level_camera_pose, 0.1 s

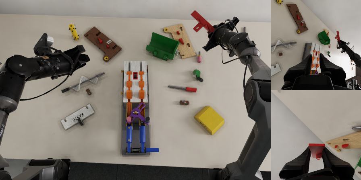R 325 736 572, -11 65 75, -70 49 -52, 25. L -170 584 342, 52 68 52, 71 -68 19, 18. Camera 840, -1 93 38, 100 1 0
R581684393489565575430549448025 L457646336552568552571432519018

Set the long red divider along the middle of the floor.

R573678394491560580447564445012 L462645339559565547556425534017
